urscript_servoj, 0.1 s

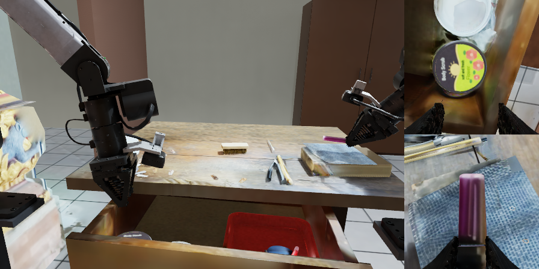R joints -10 92 51 -43 -42 -80, 291 -337 77, 19 64 -75, 95 -30 -1, 22. L joints -69 89 41 -33 6 8, 75 150 10, -6 -18 -98, -98 -19 9, 46. Camera -409 -67 287, 95 12 -29, 13 -99 0
servoj([-0.1772, 1.6049, 0.8958, -0.7568, -0.7245, -1.4032]) # right
rq_move(196) # right
servoj([-1.2037, 1.5481, 0.7133, -0.5744, 0.1112, 0.1461]) # left
rq_move(131) # left

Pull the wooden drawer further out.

rq_move(227) # right
servoj([-1.2207, 1.5710, 0.6428, -0.4557, 0.0818, 0.2688]) # left
rq_move(130) # left
